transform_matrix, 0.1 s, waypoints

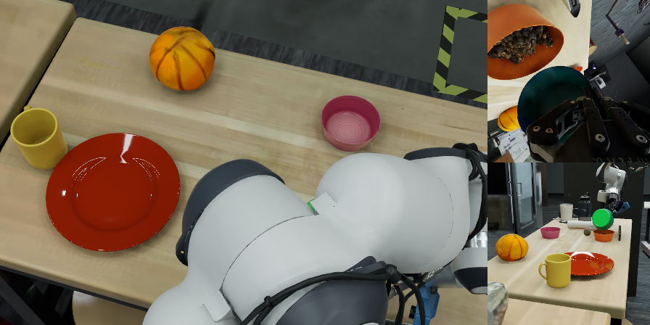R 301 -182 144, 17 89 -42, -75 39 54, 8. Camera -85 -57 1110, 51 0 -86, -1 -100 0
matrix: -0.645 -0.745 0.167 0.301 -0.225 0.394 0.891 -0.182 -0.730 0.537 -0.423 0.144; gripper: 0.008

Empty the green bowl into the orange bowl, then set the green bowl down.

matrix: -0.750 -0.658 0.070 0.311 -0.449 0.584 0.676 -0.149 -0.486 0.476 -0.733 0.157; gripper: 0.000
